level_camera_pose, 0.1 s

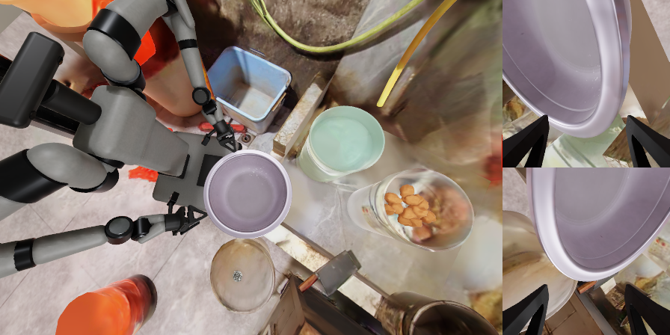R -274 644 -42, 61 79 6, 68 -57 47, 62. L -167 712 270, 36 73 -58, -20 67 72, 62. Camera 1063, -12 97 23, 99 12 0
R431661240561579506568443547062 L458678317536573442480567572062

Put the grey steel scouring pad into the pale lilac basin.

R432660239561579505568444547063 L458677318536574443479566572063
